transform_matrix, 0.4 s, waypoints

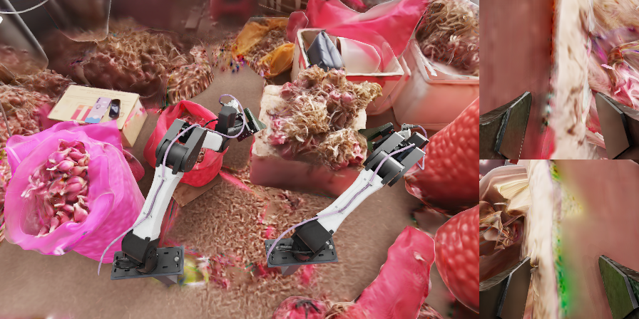R 444 -591 273, 93 18 -31, -18 -50 -84, 77. L 510 -151 289, 62 -68 -40, -18 -62 77, 73. Camera -185 -41 1190, 52 -3 -85, -7 -100 -1
right matrix: 0.304 -0.185 0.935 0.444 -0.847 -0.502 0.176 -0.591 0.437 -0.845 -0.309 0.273; gripper: 0.077
left matrix: 0.765 -0.178 0.619 0.510 0.403 -0.617 -0.676 -0.151 0.503 0.766 -0.400 0.289; gripper: 0.073

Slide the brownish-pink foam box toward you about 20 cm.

right matrix: 0.330 -0.180 0.927 0.414 -0.861 -0.461 0.217 -0.535 0.388 -0.869 -0.307 0.278; gripper: 0.074
left matrix: 0.807 -0.193 0.558 0.448 0.362 -0.586 -0.725 -0.160 0.467 0.787 -0.403 0.294; gripper: 0.072
